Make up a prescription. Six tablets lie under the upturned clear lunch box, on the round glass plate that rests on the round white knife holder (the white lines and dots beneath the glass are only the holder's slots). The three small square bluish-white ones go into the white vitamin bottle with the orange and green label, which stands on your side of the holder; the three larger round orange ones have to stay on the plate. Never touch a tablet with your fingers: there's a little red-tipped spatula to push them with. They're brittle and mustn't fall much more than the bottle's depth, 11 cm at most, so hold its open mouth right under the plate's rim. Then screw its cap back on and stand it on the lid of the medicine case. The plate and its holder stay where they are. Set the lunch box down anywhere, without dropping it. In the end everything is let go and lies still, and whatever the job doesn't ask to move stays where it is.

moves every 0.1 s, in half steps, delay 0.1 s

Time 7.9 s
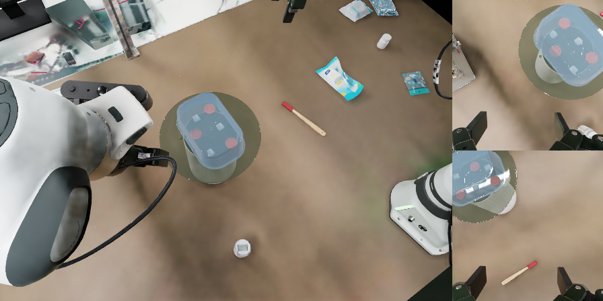C566 R530627394486597480478516596088e625559323 L459632303506595530599498487083e426554168

R452510476498472513500 L573520500508518498500
R447510475499468514500 L586526503508520498500
R455508481498476513500 L565522503506516499500
R453508481498474513495 L566530507506516499500
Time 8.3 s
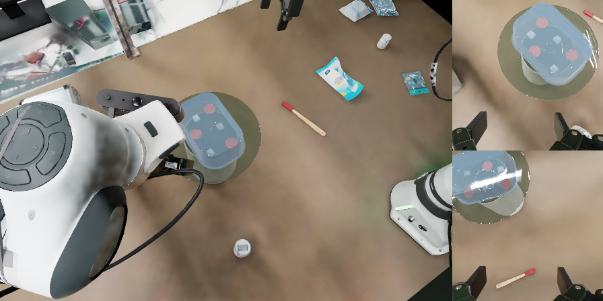C566 R525629390485597478464515592088e624559324 L470635303509594533598498479083e427555169

R449508478498470513495 L566536512507516501500
R446508477496468514495 L569542512508518502500
R437510473497464515500 L566556516508518502500
R433512471497462515500 L560566522508516502500
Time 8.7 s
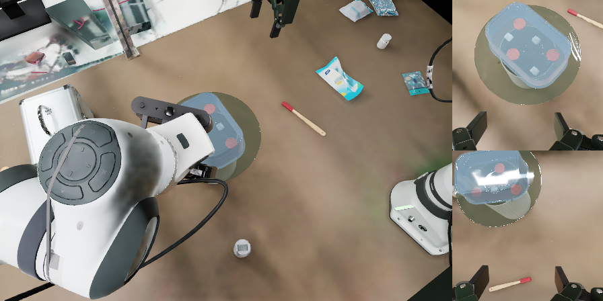C566 R520631386485596476449514585083e621561325 L480641304512593535596498471083e427555173

R438510475496466514500 L545562523505510502500
R434512472497464515500 L532572528504506503500
R431512470495460516500 L522578531
R443508475496466514500 L514564529
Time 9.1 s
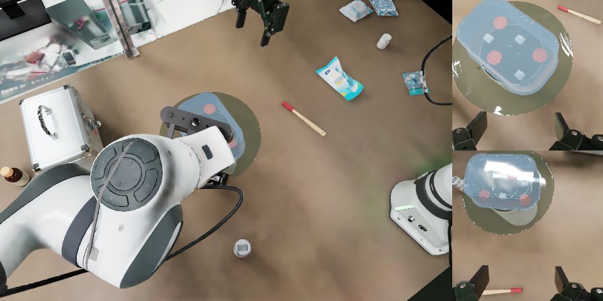C566 R512634381486595472433511573083e618563328 L486651306513593536594500466083e426555182

R439512472496464514500 L512570530502500499494
R437516469497462515500 L507574533503500498494
R446514473496468514500 L505560529503500498495
R439522468496464514500 L503540521
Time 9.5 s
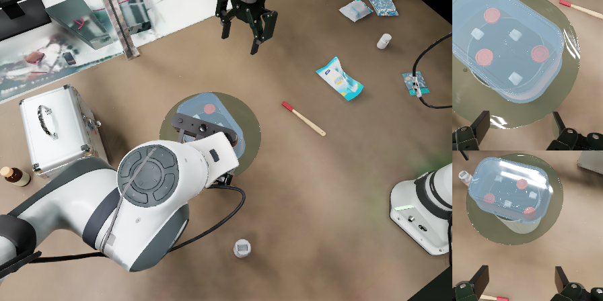C566 R505637376486594469420508560083e614565331 L488662310513593535594499466077e425557190

R434530463497458515500 L499518514
R443526472498466513500 L497498511
R444538469497470511500 L494490510
R447550470499472510500 L494488510
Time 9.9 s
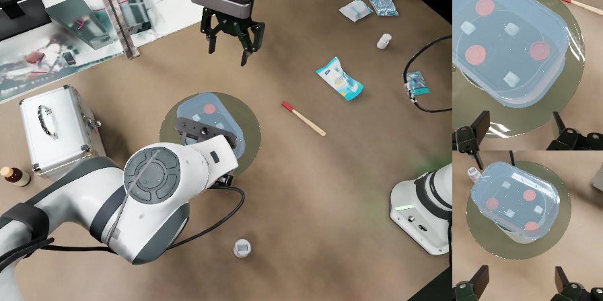C566 R499642371487593465411505546083e610568333 L488666310515593534594498465077e425558195

R454548475499474510500 L494488510
R462558477500482509500 L494488510
R471560482501488506500 L494488510
R481560483503492505500 L495490507
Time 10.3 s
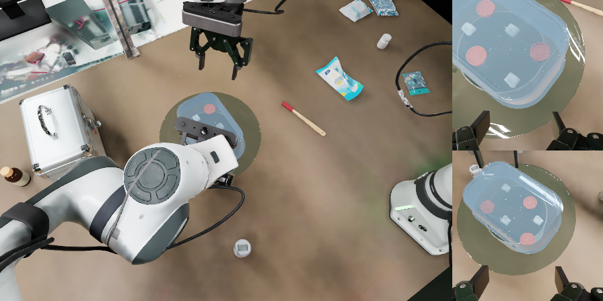C566 R492651366488592462407502536083e606571335 L488665311514592535594499465077e425558195

R491542489504496503500 L496492505
R496536489504496503495 L498494501
R500530491504498503495 L500496500
R500528491504498503495 L500496500
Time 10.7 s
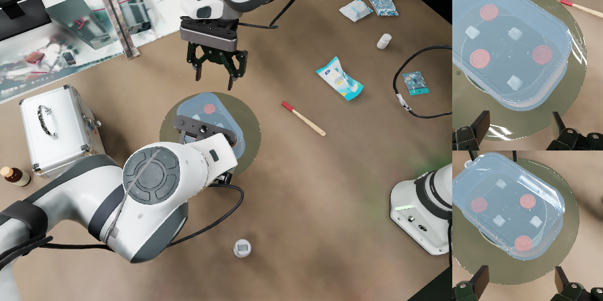C566 R491658364488592462406502534078e604573336 L488665312514592536594499466077e425558195

R500528491 L499496498
R501526493 L499496498
R499522494 L499496498
R499520494 L499496498
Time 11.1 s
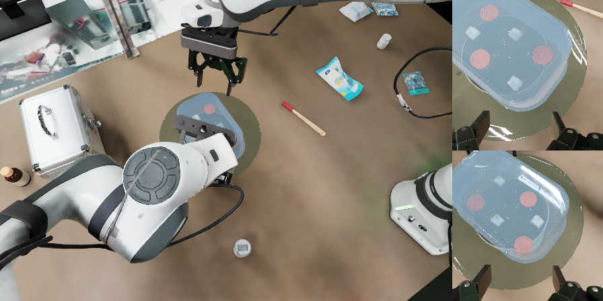C566 R491661363488592462406502534078e604573335 L488665312514592536594499466077e425558195

R497520495 L499496498
R497518495
R497514495
R496508497
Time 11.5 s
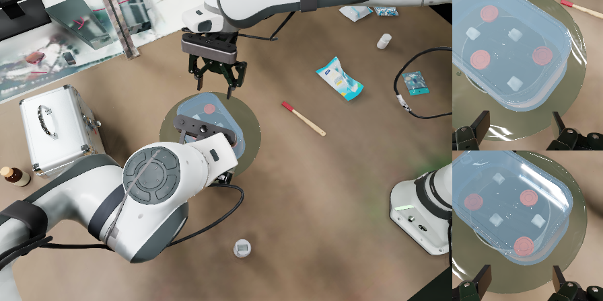C566 R491664362488592462406502534078e604573335 L488664312514592537594499466077e425558194

R497504499
R497502499
hold
hold
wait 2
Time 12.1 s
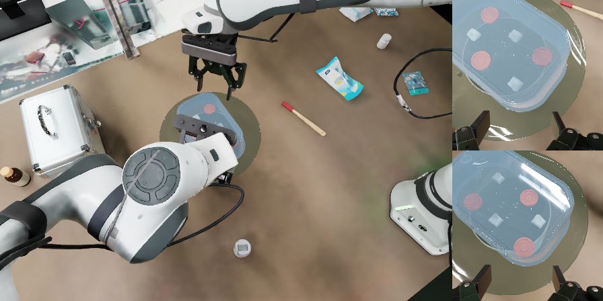C566 R491664362488592463406501534078e604573335 L488664312514592537594499466077e425558194

hold
hold
hold
R504500503
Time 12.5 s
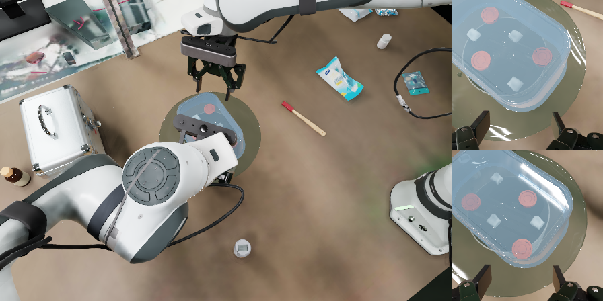C566 R490665362487592463406500534078e604573335 L488664312514592537594499466077e425558194

R504500503
R504498503
R500502491 L499502514
R496508480 L499504530
R495510471 L503506542
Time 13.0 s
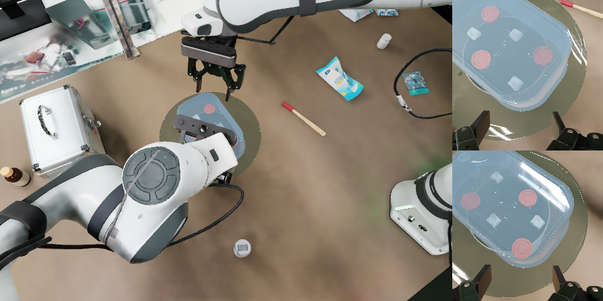C566 R490665361487592463406500533078e604573335 L487664312513592537594500466077e424558195

R494510464 L508510551
R496508463 L511510553
R498504463 L511510553
R501500465 L510508547
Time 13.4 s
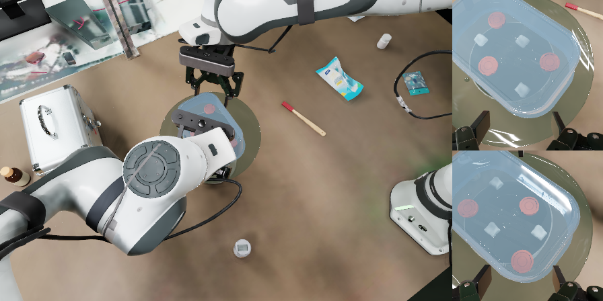C566 R489667356487592463405499532078e604573335 L486664316512592538594501467077e424558197

R503498469501506497500 L508504544
R505490472501506497500 L506498540
R508486466498506497500 L504490541
R507474459497506495500 L504476544
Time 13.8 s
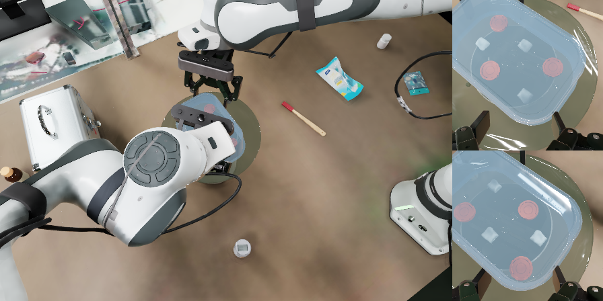C566 R488668356486592464405498532078e604572334 L486664317512592536594501467077e424559198

R507462455497504495500 L505462545
R508444448496504493500 L503440546
R508428441494504494500 L501422547502504495500
R523418430493504492500 L514410545503504494500
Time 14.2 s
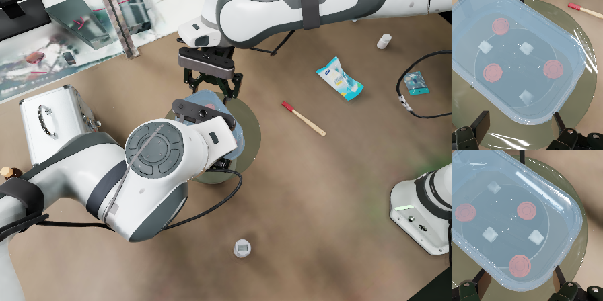C566 R488663356484593467406496533078e606570332 L486660318511593535594502467077e424559198

R537414422491502491500 L522404543503502494500
R564430417488502491500 L544420538505502493500
R585448414488502491500 L565438535504500491500
R605470412486502492500 L581462531503500489500
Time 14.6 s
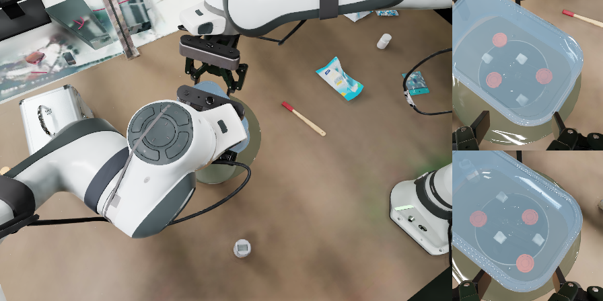C566 R492654355484594469406495533078e611566327 L491650317510593535594503465077e425558195

R614482412484502493500 L590476530503498489500
R618488416485500494500 L594488533502498492500
R618488421486500496500 L594496537503498494500
R617488426487500498500 L591500541502498495500
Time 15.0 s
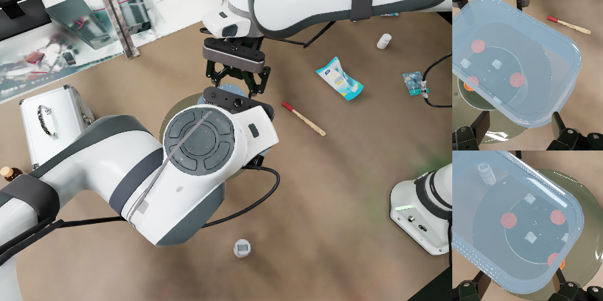C566 R507653351487594468406498534078e619560320 L505647313511593536594502465077e427559197

R615486427488500500500 L590504542
R614486430488498500500 L588504543
R613484431489498501500 L586506544
R613484431489498501500 L584506545
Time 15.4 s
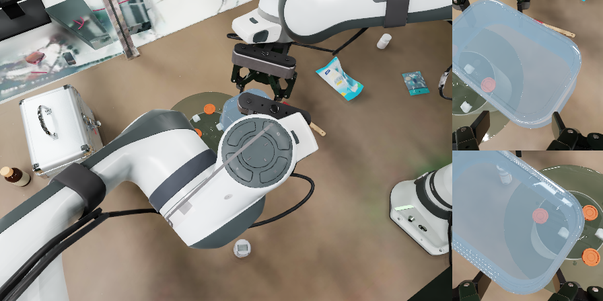C566 R521654348487594468406499535078e628556310 L519646310512592536594501465077e430562202

R613482432489498501500 L583508543
R613486432489498501500 L583516543
R613490432489498501500 L583524543
R606504432488498502500 L579542543
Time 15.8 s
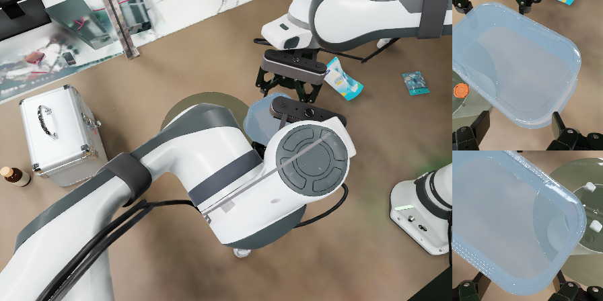C566 R536655346488594469406500535078e637554301 L533646308514592536594500465077e434565208

R602518432488498502500 L574556543
R585536435486498503500 L560576547
R571550438487498505500 L546592550
R549562443489498504500 L527604553
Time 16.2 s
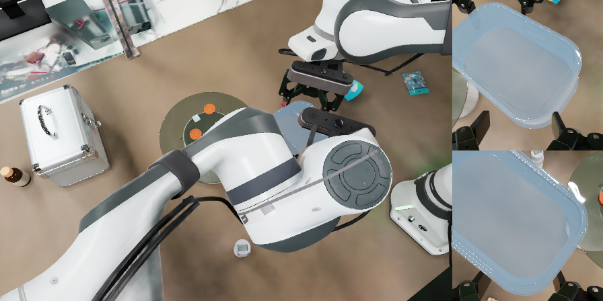C566 R549663344489594468406501535078e642554294 L545653306514593535593499464077e439570213

R533570445489496504500 L516610558
R518572446487496505500 L505614559
R507576446487496505500 L500614557
R499580445484496504500 L494616556504496500500
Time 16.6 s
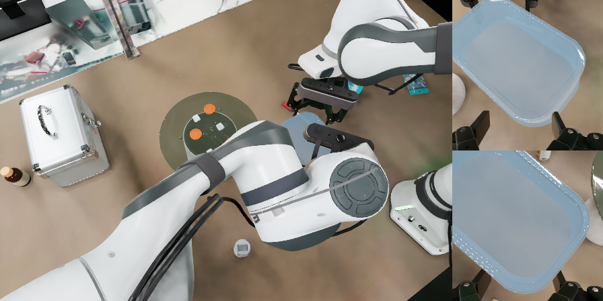C566 R555675344487595471407498536078e642554295 L549667305514593534593499464077e443576219

R493586442483494503500 L491618553505496502500
R489588442482494501500 L487620551505498502500
R488590441482494501500 L485620547505498502500
R488590441482494501500 L484620545505498502500
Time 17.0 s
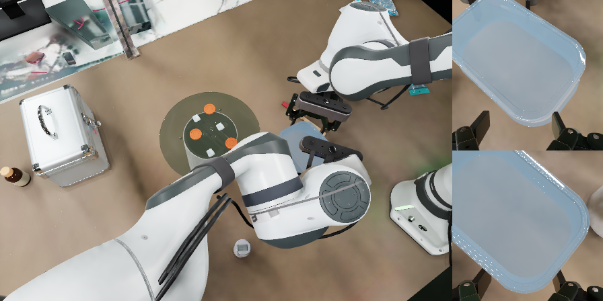C566 R555689345486595471407498536078e636554302 L550681306514593534593499464077e446581223

R489592442482496501500 L486620544505496502500
R489592442484496500500 L488620544505496502500
R490594444483496498500 L487620542505496502500
R489588447483496498500 L489614538505498502500
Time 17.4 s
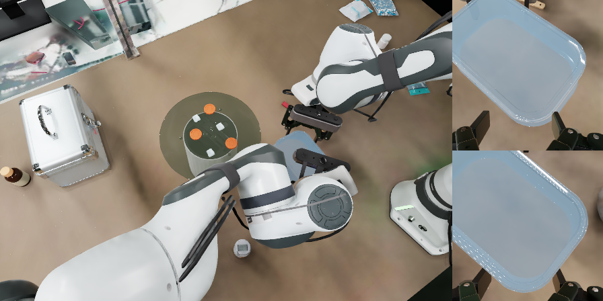C566 R555702344486594470407498536078e629556312 L550696306514593534594498465077e449586226

R489582451484496500500 L492608534505498502500
R485568456484496500500 L493594533508498502500
R482556460487496501500 L496582534508498502500
R480542463487498501500 L497566536508498502500
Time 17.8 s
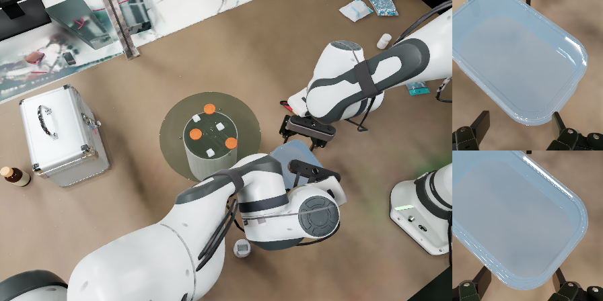C566 R556713344487594469406499535078e622559320 L550707304514593534594498465077e452591229

R479534466487500501500 L501556534505498502500
R482524467488500500500 L502544536505498502500
R482516467489500501500 L502538536505500502500
R481508474489500501500 L507534528507500501500
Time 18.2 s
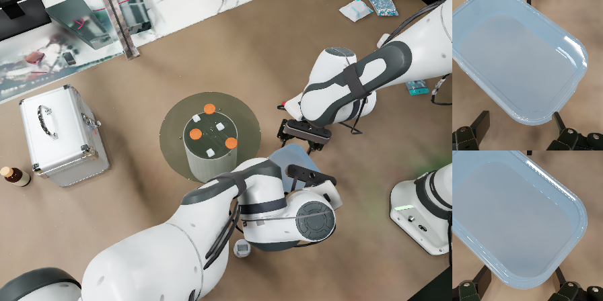C566 R555718343487594467406499534078e619561324 L549713304514593534594499466077e453593229

R479502482489500501500 L511534519507500501500
R482498492491500500500 L511530508507500501500
R482496501491500500500 L511528496
R485486515491500500500 L509516483
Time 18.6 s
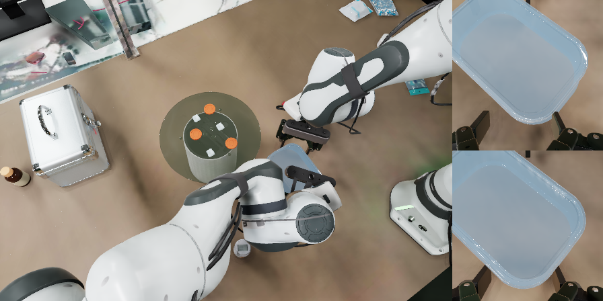C566 R555718344487594467406499534078e618561325 L549714304513593536594499467077e454594229

R490476531491500500500 L506506469
R495448540491502500500 L501476461
R498422542493502499500 L494448456
R499388535496502500500 L488414458
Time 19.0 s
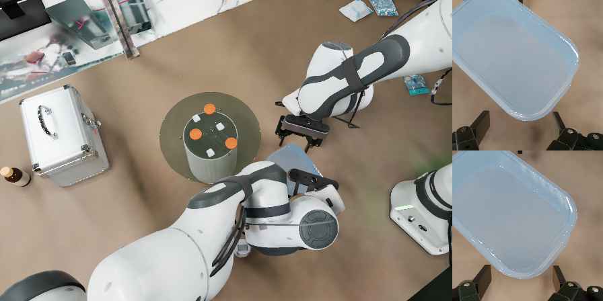C566 R554715347487593465406500533078e620561324 L551710302514592537594499467077e454591227

R500362525 L485392460
R500384512 L482422467
R502418503497506499500 L481462469494502506500
R503456498496506497500 L483504473491504505500
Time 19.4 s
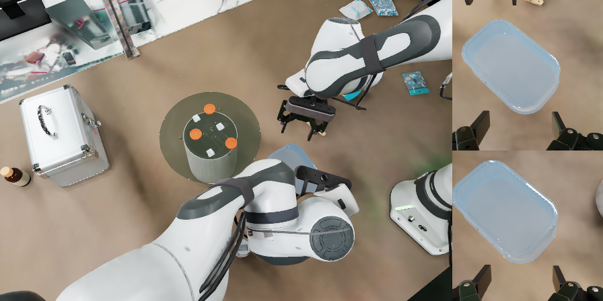C566 R553701351487593465405498532078e626557319 L551695300514590540595500467077e451583222

R508482498495506496500 L489528476490504503500
R508492498495504496500 L495534478490506503500
R506492499495504496500 L498530480492506502500
R503490501495504496500 L502526483491506500500
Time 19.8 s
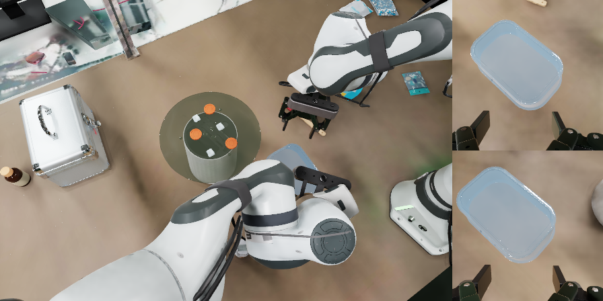C566 R554699351487593465405498532078e628556316 L549694299513591540595501468077e450581221

R501488502495506496500 L503524485491506500500
R501488502495506496500 L503524485491506500500
R500488500496506497500 L503524485491506500500
R500488500496504497500 L505524484491506500500
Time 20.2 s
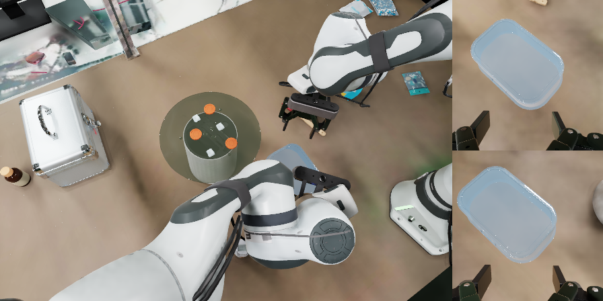C566 R554699351487593465405499532078e628556316 L549694299513591540595501468077e450581221

R500488500496504497500 L505524484491506500500
R500488500496504497500 L505524484493506499500
R500488500496504497500 L505524484493506499500
R500488500496504497500 L505524484493506499500
R500488500496504497500 L505524484493506499500
R497488502 L505524484493506499500
R494490501 L506520485494504501500
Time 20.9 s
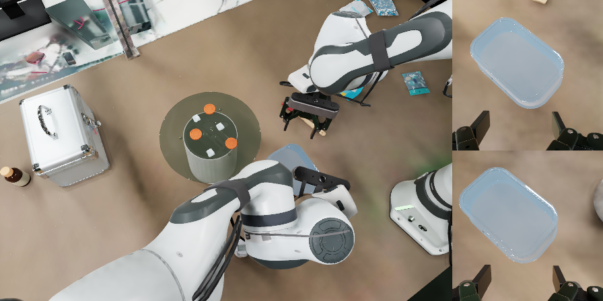C566 R555698351487592464406500534078e628556316 L549695298513591538594501467077e450581221

R495492498 L505516493
R495492498 L506510499
R495492498 L507508501
R495492498 L507506501
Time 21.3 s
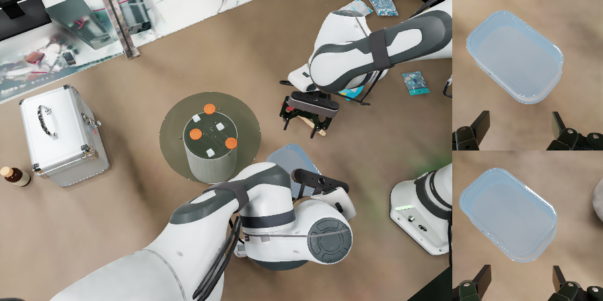C566 R555698351487592464406500534078e628556316 L548696297513592537594501466077e450581221

R495492498 L507506501
R495492498 L507506501
R495494498 L507504501
R497494499 L507504501
L508502502
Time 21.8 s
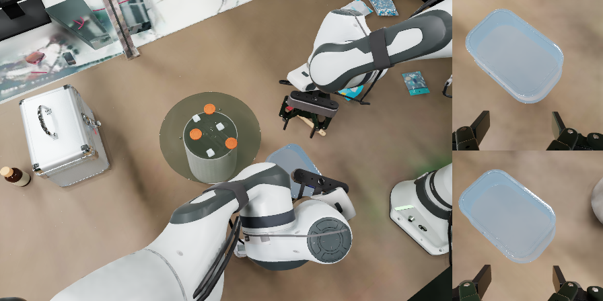C566 R554697351487592464406500534078e628556316 L548697297513592537594500466077e450581221

L508502502
L508502502
L508502502
L508502502
R493496488501510497500 L496474500497510502500
R485492476503522494500 L481446499493520504500
R477488467507528492500 L468422500492526507500
